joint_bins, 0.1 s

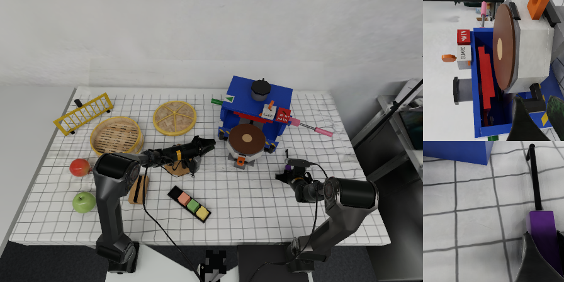R joints -7 99 -18 -2 -31 2, 322 -334 19, 70 -7 -71, -10 -99 0, 22. L joints -17 116 -55 60 -62 63, 384 1 136, 38 -92 -14, -5 13 -99, 26. Camera -104 22 910, 55 -2 -84, 0 -100 2

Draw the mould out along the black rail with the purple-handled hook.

128 128 128 128 127 127 0 128 128 128 128 128 128 67
